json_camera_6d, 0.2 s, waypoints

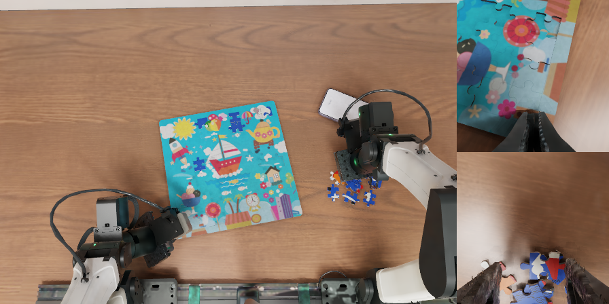R 290 32 898, 2 15 99, 98 -21 1, 50. L -114 180 860, 61 -2 79, 43 85 -31, 0. Camera 890, -2 -33 -95
{"right": {"position": [0.290, 0.032, 0.898], "rotation": [-0.209, -0.966, 0.156, 0.978, -0.210, 0.010], "gripper": 0.050}, "left": {"position": [-0.114, 0.180, 0.860], "rotation": [0.666, -0.531, -0.524, 0.434, 0.847, -0.306], "gripper": 0.000}}

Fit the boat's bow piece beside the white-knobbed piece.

{"right": {"position": [0.295, 0.033, 0.894], "rotation": [-0.193, -0.971, 0.140, 0.981, -0.196, -0.004], "gripper": 0.051}, "left": {"position": [-0.119, 0.194, 0.866], "rotation": [0.689, -0.551, -0.471, 0.443, 0.834, -0.328], "gripper": 0.000}}
